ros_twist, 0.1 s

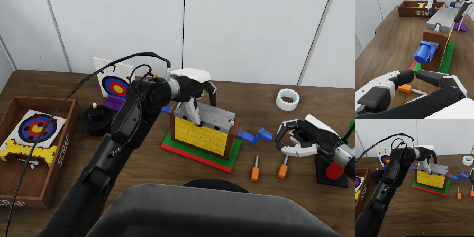R 460 -214 122, -6 92 -38, 100 6 1, 3, tips -5 132 176, -4 153 173, -14 122 115, -33 124 111, -52 128 109. L 530 -34 152, -23 -43 -87, 87 -49 1, 57, tips 10 103 184, 8 179 179, 17 123 114, 36 124 110, 55 128 108. Camera -3 21 815, 61 2 -79, 4 -100 0

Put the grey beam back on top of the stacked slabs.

right_twist: {linear: {x: 0.000, y: 0.000, z: 0.000}, angular: {x: 0.00, y: 0.00, z: 0.00}}
right_gripper: {position: 0.003}
right_thumb: {thumb_x: 0.000, thumb_y: 0.000, thumb_z: 0.000}
right_index: {index_x: 0.000, index_y: 0.000, index_z: 0.000}
right_middle: {middle_x: 0.000, middle_y: 0.000, middle_z: 0.000}
right_ring: {ring_x: 0.000, ring_y: 0.000, ring_z: 0.000}
right_little: {little_x: 0.000, little_y: 0.000, little_z: 0.000}
left_twist: {linear: {x: 0.000, y: 0.000, z: 0.000}, angular: {x: 0.00, y: 0.00, z: 0.00}}
left_gripper: {position: 0.038}
left_thumb: {thumb_x: 0.000, thumb_y: 0.000, thumb_z: 0.000}
left_index: {index_x: 0.000, index_y: 0.000, index_z: 0.000}
left_middle: {middle_x: 0.000, middle_y: 0.000, middle_z: 0.000}
left_ring: {ring_x: 0.000, ring_y: 0.000, ring_z: 0.000}
left_little: {little_x: 0.000, little_y: 0.000, little_z: 0.000}
